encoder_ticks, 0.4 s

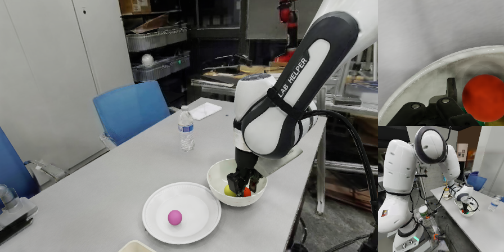R joints -5 27 -4 -131 5 158 8, 522 -82 38, 1 1 -100, 36 93 1, 52. Camera 361 412 519, 51 -73 -45, -84 -55 -7
1993,2360,2005,561,2101,3850,2143,52

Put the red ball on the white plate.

1993,2376,2005,578,2100,3845,2144,51
